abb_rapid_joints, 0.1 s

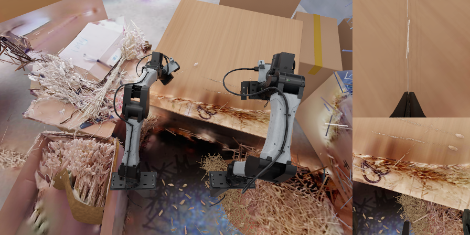R joints -14 76 99 -83 -6 -11, 276 -280 817, 50 -2 -86, -3 -100 0, 98. L joints -11 140 114 -27 20 40, 585 61 548, 48 -44 -76, -80 -58 -17, 1. Camera -177 44 1455, 47 -1 -88, -1 -100 1
T_ROB_R: MoveAbsJ [-13.8,76.5,99.1,-83.1,-6.1,-10.6], vmax, fine, tool0;
T_ROB_R: g_MoveTo 98.2;
T_ROB_L: MoveAbsJ [-10.6,140.3,113.9,-27.5,20.0,40.3], vmax, fine, tool0;
T_ROB_L: g_MoveTo 1.4;

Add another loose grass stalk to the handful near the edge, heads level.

T_ROB_L: MoveAbsJ [-16.5,129.7,98.1,-13.9,2.9,16.0], vmax, fine, tool0;
T_ROB_L: g_MoveTo 0.0;
